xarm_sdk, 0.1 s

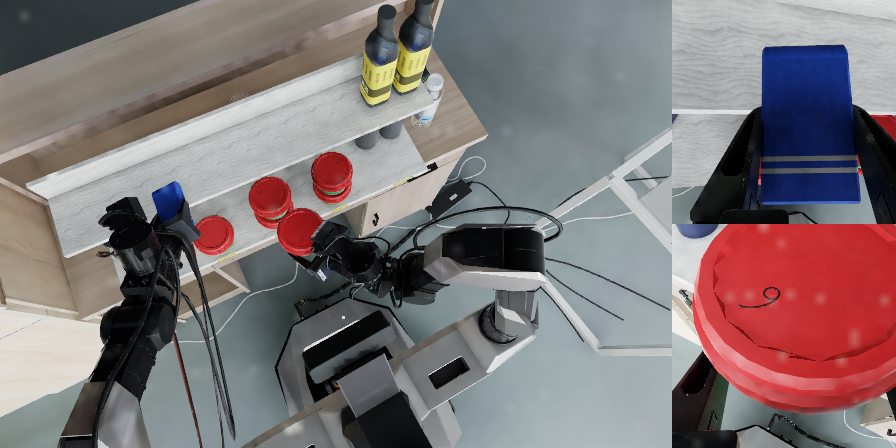R 320 -38 283, 82 42 -38, 44 -90 -4, 75. L 452 156 381, 80 -27 -53, -13 -95 30, 49. Camera 99 14 1117, 25 -14 -96, -48 -88 0
right.set_servo_cartesian([320.4, -38.1, 283.3, -173.4, -67.7, 20.1])
right.set_gripper_position(604)
left.set_servo_cartesian([451.8, 156.4, 380.5, 150.8, -52.7, 16.3])
left.set_gripper_position(397)

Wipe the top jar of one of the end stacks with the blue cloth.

right.set_servo_cartesian([314.3, -32.6, 231.8, -181.1, -66.6, 16.0])
right.set_gripper_position(463)
left.set_servo_cartesian([517.8, 168.1, 359.7, 171.8, -52.0, -5.4])
left.set_gripper_position(261)
